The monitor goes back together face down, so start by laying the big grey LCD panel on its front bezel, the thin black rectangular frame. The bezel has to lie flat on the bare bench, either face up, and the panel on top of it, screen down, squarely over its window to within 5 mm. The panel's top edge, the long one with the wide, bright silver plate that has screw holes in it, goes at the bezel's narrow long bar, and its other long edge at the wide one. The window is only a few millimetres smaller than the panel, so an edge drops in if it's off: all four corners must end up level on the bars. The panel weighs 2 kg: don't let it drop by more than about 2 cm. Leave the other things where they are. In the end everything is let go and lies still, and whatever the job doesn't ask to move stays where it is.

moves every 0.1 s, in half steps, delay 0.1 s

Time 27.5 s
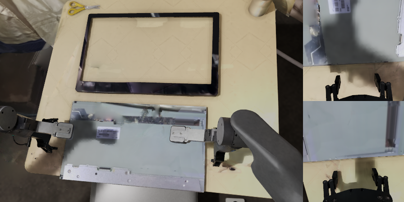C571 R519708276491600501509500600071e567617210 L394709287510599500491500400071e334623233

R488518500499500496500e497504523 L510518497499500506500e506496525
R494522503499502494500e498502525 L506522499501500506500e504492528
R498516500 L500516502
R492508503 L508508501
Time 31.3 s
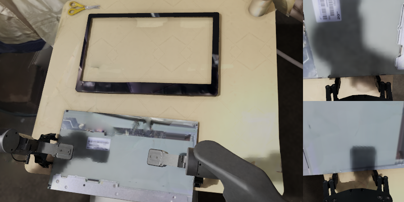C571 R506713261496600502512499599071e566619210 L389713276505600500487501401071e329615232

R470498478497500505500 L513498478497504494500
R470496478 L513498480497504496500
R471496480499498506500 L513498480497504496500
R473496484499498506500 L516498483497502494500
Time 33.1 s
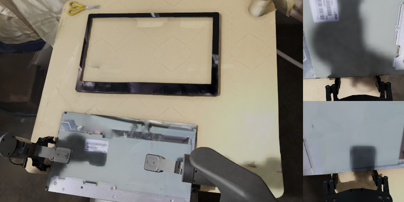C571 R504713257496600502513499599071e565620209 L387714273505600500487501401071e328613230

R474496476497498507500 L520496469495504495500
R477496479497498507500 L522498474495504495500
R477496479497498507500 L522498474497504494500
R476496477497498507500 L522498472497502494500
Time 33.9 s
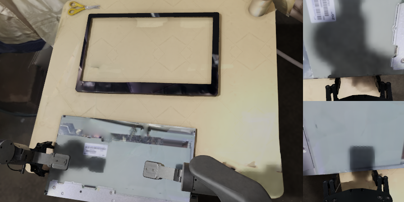C571 R504713253496600502513499599071e566619207 L386714269504600500486501401071e327611228

R476496491499498506500 L524496482495502493500
R476496491499498506500 L522496485495502495500
R476496491499498506500 L522498485497504494500
R476496491499498506500 L524498486497504494500
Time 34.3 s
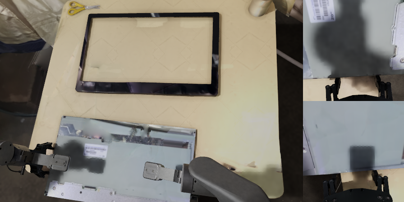C571 R504714252496600501513499599071e565619206 L386714268505600500486500401071e327611228

R477496493499498506500 L524498486497504494500
R477494493497498507500 L524496486497504494500
R477494493497498507500 L524496486497504494500
R477496493499498506500 L524498486497502494500
R477496493499498506500 L524498486497502494500
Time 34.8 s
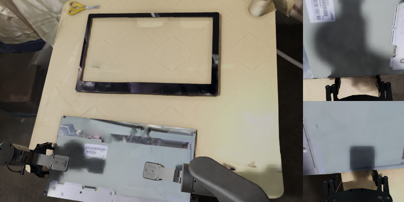C571 R504713252496600501513500599071e565619206 L386714268505600500486501401071e327611228

R477496493499498506500 L524496486497504494500
R477496493499498506500 L524496486497504494500
R485498494499500504500 L515498490497502496500
R493500497498500502500 L505500493498500498500
R499500496 L499500496
R508498497500500500500 L491498497498500500500
R512470496 L486470502
R516442496 L484440502
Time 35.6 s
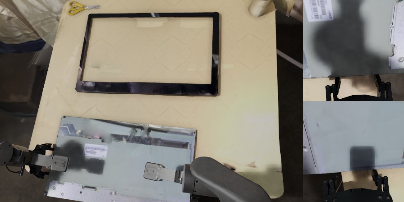C571 R504712252495600501513500599071e566618206 L385713268505600499486499401071e326610228

R497448523 L489446518500492500500
R479466548e487532532 L492466529500484498500
R467474562e480542543 L495476533499484496500
R465484564 L491478534500484498500
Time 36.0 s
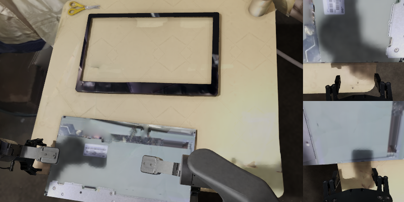C571 R503703257496600500513500599071e566617210 L384704271506600498493499400071e324605227

R466490570 L491476534498482498500
R466494568 L493476533497482496500
R466496568502498498500 L495476535499484496500
R464500568e474510585 L493476533500484498500
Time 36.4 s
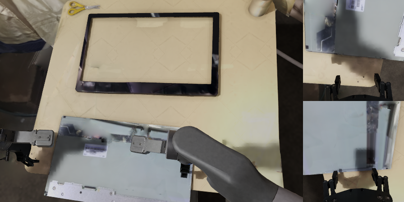C571 R497702269497600500513500599071e562624221 L382699277509600497506497400071e324604228

R464500568e476502582 L495478531498484498500
R471500573 L495478531497482496500
R466500570 L495476535497482496500
R463500566500498500500 L493476533497484496500
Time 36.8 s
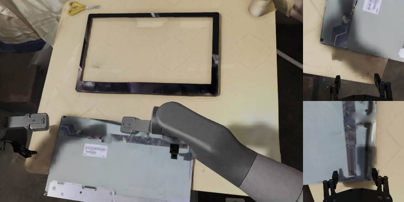C571 R490702282497600501512500599071e556626236 L381695283511599496518494402071e325604229

R465500564e464490572 L497476533499484496500
R465500566500498498500e465484574 L495476533500482498500
R472500571 L497476531497482496500
R463500566 L495476533497484496500
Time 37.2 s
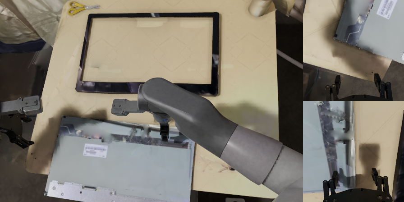C571 R483703295498600500511500599071e548626249 L380690289514599496530492405071e325605231

R463502564 L495476533497482496500
R465500564500498498500e456480559 L497476533499482496500
R465500562e454472559 L495476533499484496500
R468498572 L495476531497484496500e501488518
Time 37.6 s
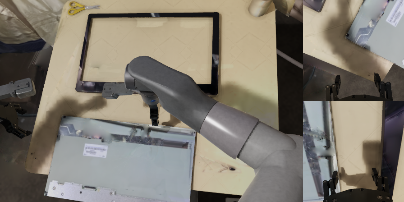C571 R476704308499600499510501599071e539625259 L379685295517599496541490409071e326605233

R469500561 L496476529497484496500e501486520
R479500536 L493484521500490500500
R482500527500498500500e476476530 L496488517500492500500
R482502529e475470532 L500490514498492498500
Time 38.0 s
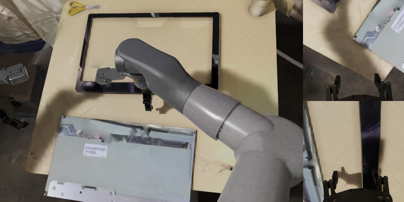C571 R471704318499600500510500600071e530622266 L378681300519598497549488414071e326604236

R487498536 L500490514498492498500
R488500526 L500490512500494498500e499486508
R487500518 L499492508500496498500e497482509
R490500514 L493494509500496500500
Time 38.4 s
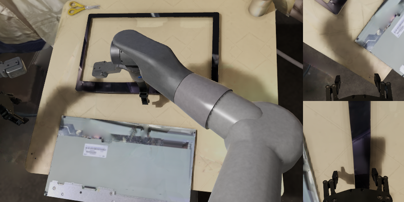C571 R469704324500600500509500600071e526618271 L378680303520598497553486416071e326603238

R492500511e486480516 L497496509
R491500509e487476518 L499496506500496500500
R496498517 L501496504
R492500513 L499494506500496500500
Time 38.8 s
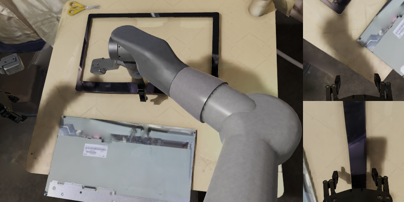C571 R467704326499600500509500600071e524616273 L377679304520598497555486418071e326602238

R493500509 L499496506e499486506
R494500503 L503498504e499486506
Re495492507 L496498503
R496500499e497492505
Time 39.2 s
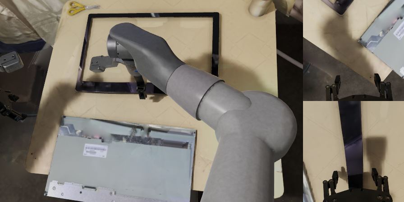C571 R466704327499600500509500600071e522615274 L377678305520598497556486419071e326600239

hold
hold
R497500496
hold
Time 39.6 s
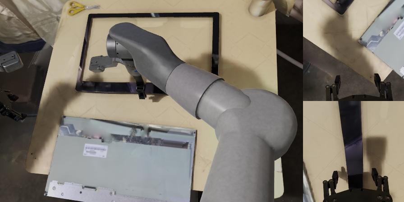C571 R466704328499600500509500600071e522614275 L377678305520598497556486419071e326600239

hold
hold
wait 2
R502514502500500498491
R503526504500500498491
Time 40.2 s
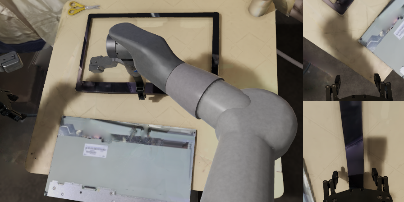C571 R466704328500600500509500600070e522614275 L377678305520598497556486419071e326600239

R500530500500500500494
R500526500
R500520500
R498516498500500500494
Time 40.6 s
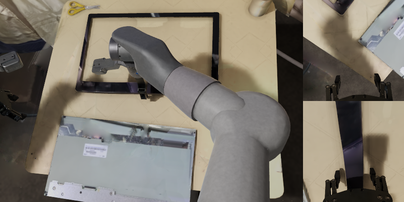C571 R467709328500600500509500600063e520616274 L377678305520598497556486419071e326600239

R498514498500500500494
R498514498e492496503
R500514500e492496503
R503510504
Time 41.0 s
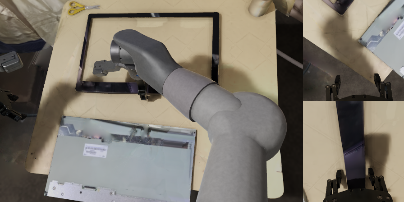C571 R466712328500600500509500600057e519617274 L377678305520598497556486419071e326600239

R500506500500500500460
R498504498500500500460
R498502498500500500460
R500502498500500500461
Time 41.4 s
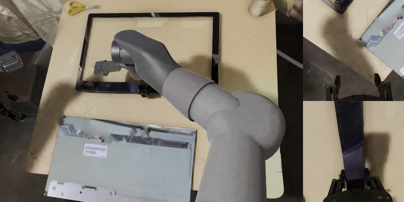C571 R467713328500600500509500600040e518617274 L377678305520598497556486419071e326600239

R500502498500500500461
R500502498500500500461
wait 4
R500490498
R500478498
R500460502
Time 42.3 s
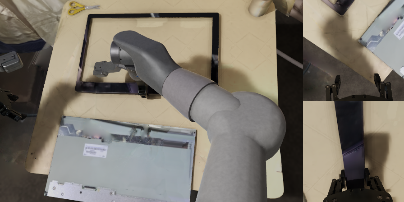C571 R466712327500600500509500600040e519616274 L377678305520598497556486419071e326600239

R503448508
R501464508
R501484508
R501494504
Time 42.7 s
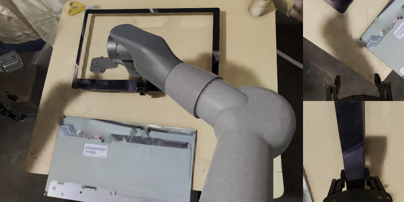C571 R466706328500600500509500600040e521613275 L377678305520598497556486419071e326600239

R501496504
R501496504
R500496502
hold
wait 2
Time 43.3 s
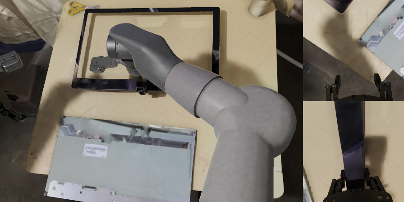C571 R466705328500600500509500600040e521613275 L377678305520598497556486419071e326600239

hold
R502500502500492500490
R505500503500484500490
R507498507500472498490
R509498507500464498490
R507498509502462500490
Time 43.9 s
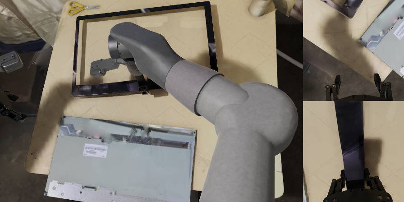C571 R467705328500600500494500600040e521611276 L377678305520598497556486419071e326600239

R507498507500462500490
R511498506500462498490e500472510
R509498509502462500490e498472510 Le499486504
R508498511502462500490 Le499484504
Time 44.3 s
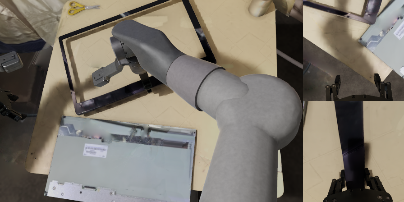C571 R468705329500600499466500594040e521607278 L377678304521598497556486419071e326600239

R509498509502462500490 L497500505
R509498507502462498490 L500500502
R507498507500462500490
R507500507500462500490
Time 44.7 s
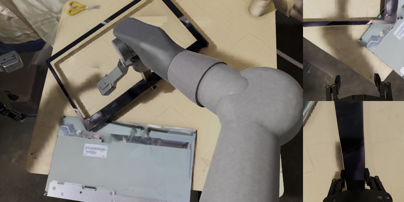C571 R470705331500600500441500581040e521604279 L377678305520598497556486418071e326599240

R505500507500462500490
R503498508500462500490e489480508
R505498509502462500490e489478510
R507498509502462498490
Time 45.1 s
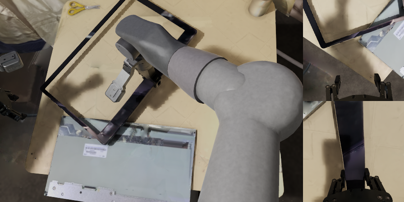C571 R471705332499600500421500561040e520602280 L377678305520598497556486419071e326598240

R507498507500462500490
R503498508500462500490
R505500509502462500490 Le498488502
R503500508500462500490 Le498486502
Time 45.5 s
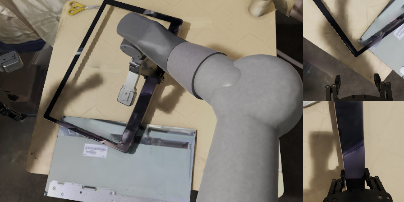C571 R473704333500600500407500536040e519599281 L377678305521598497556486419071e326598240

R505500505500462500490
R503498508500462500490
R505500505500462500490
R503500506500462500490
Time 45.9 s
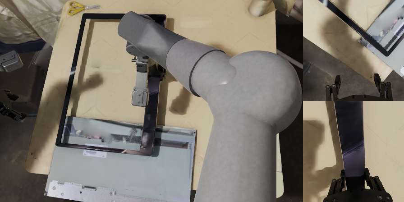C571 R474704334500600500400500509040e518598281 L377678305520598497556486419071e326597240

R505500503500462500490
R503500506500462500490
R505500505500462500490
R503500504500462500490
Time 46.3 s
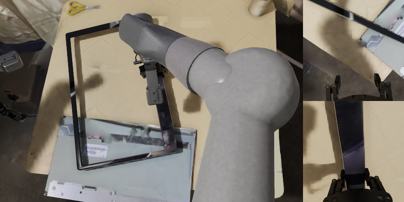C571 R476704336500600501402500480040e517597282 L377678305520598497556486419071e326597240

R505500503498464500490
R505500503498462500490 L520510513504490499500
R505500503500462500490 L538520527508478499500
R505500503498464500490 L553526526510476497500e512532514
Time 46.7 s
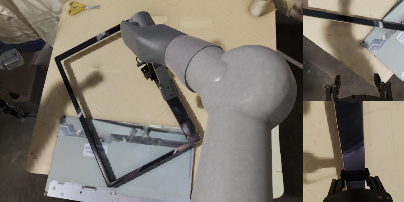C571 R477704337500600501412500453040e515596282 L379679307520598501561488422071e326598241

R504500501498464500490 L552526525510478497500e515530516
R505500503500462500490 L550524525510478499500
R505500505500462500490 L553524526508478499500
R505500503500462498490 L552526525508476499500
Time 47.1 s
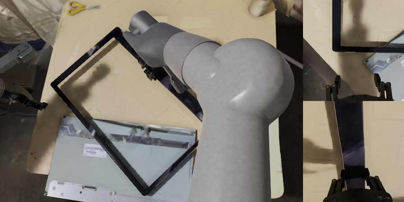C571 R478705338499600500428500431040e513593283 L389684314521597513575493434071e330606244

R507500505500462498490 L551526529510476499500
R507500505500462500490 L555526526510478497500
R507502507500462500490e502504500 L553526526510476497500e526526524
R507504505500462498490e504512497 L553526526510476497500e525516529
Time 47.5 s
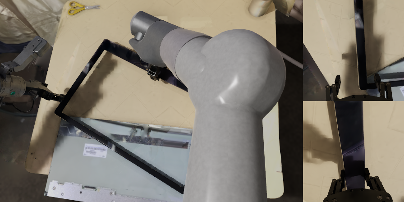C571 R480705339500600500451500413040e511591283 L399689321518595524586497448071e335615248

R498512498496464503490 L547524529510478500500
R497516496496466503490 L553524528510476499500
R499518496498470500490 L555526526508476497500
R501520496496478501490e501528496 L550524523508478497500
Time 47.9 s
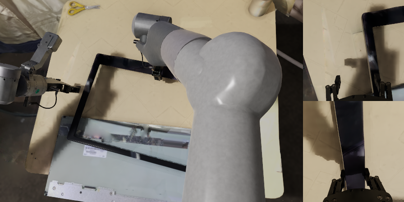C571 R480706340499600499475499403040e510593283 L409694328513593535594500465071e342621253

R499520496496484501490e505534493 L543520520508482497500
R495520495497492505490 L535518515506486497500
R497514494 L528514514504488499500
R499508496 L524512511502490500500
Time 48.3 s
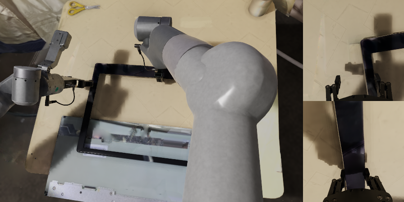C571 R480710340498600498486497401040e510597283 L416697332509591541598500478071e349627255

R497506496 L521510507502494500500
R498506498 L515510504502494500500
R498506498 L513508504502494500500
R498506498 L513508504502496500500
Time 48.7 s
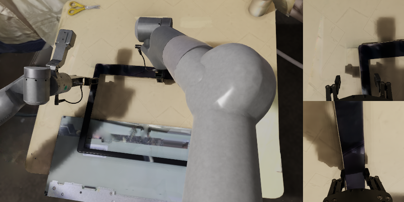C571 R480710340498600498486497401040e510598282 L419699334507590543599500484071e353630257

R497506496 L513506504502496500500
R497506496 L510506502
R499506496 L508504501
R499506496
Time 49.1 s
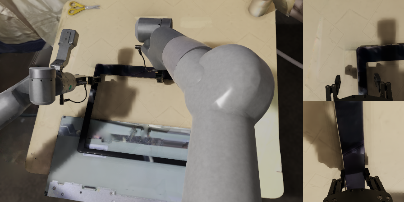C571 R480711340498600498486497401040e509598282 L421700335506589545599500486071e355631258

R499506496500500500517
R500504498500500500517
R500504498500500500515
R500504498
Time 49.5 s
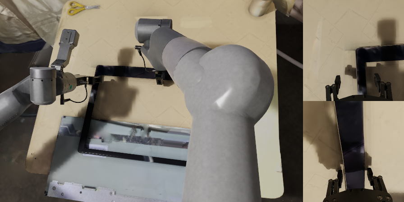C571 R480711340498600498486498401054e509599282 L421700335506589545599500486071e355631258

R500504498
hold
hold
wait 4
R500486498500500500515 L509528503502498500489
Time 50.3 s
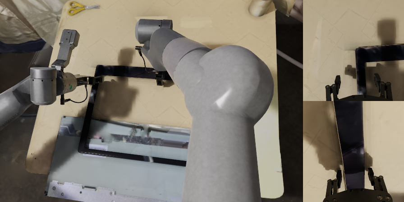C571 R480712339498600498486498401056e509599282 L421700335506589545599500486071e356631258

R500472500500500500515 L519552505500498500490
R503474504500500500509 L518548497498500498493
R505470495 L509528503500500500488
R508464487 L501522506500500500488
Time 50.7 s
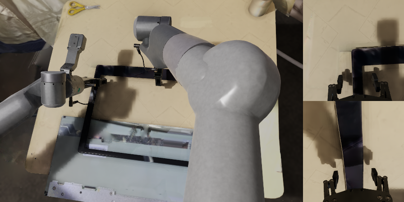C571 R479708339498600497487497401069e511595283 L424707336506589545599500487059e359634258

R511462492 L503520506500500500492
R507472493 L499514504
R507480491 L502508500498502498494
R506484489 L502504500500502498494
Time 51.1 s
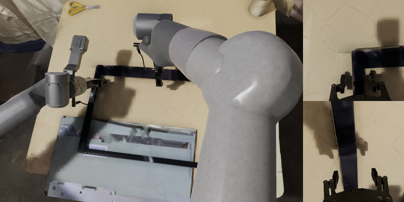C571 R481702336498600497487497401069e516590283 L424711337506589545599500487049e361634258

R507486491 L498502500
R505488493e519496495
R507488493e518498495 L498502500
R504490487
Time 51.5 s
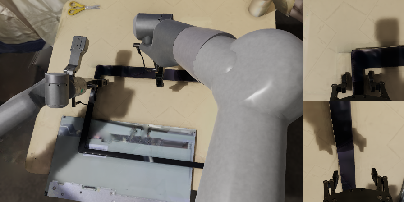C571 R481700335498600498487497401069e519588282 L424711337507589545599500486045e360634258

R505490491 L498502500
R505492495
R506496499 L500502500500498500460
R504496501 L500502500500500500460
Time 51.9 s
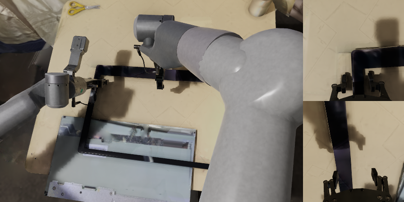C571 R482699333498600497487497401069e521586282 L424712337507589545599500486038e360634258

R502498502 L502500500498500500469
L500500500500500500478
L500498502500500500478
L502498500500500500478
